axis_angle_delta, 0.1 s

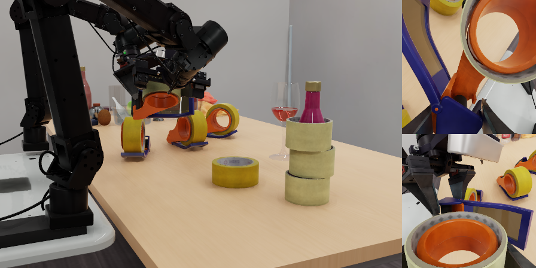R 247 -65 198, -1 92 -39, 98 -8 -20, 87. L 221 13 169, -1 -67 -74, -63 -57 53, 46. Camera -103 -1048 288, 41 89 -18, 91 -42 0

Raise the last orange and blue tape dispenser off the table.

right position: 0.1 -0.1 0.0; rotation: 0.29 -0.96 0.04 0.6; gripper: 4.7
left position: 0.0 0.0 0.1; rotation: -0.52 -0.78 0.35 0.1; gripper: 8.5
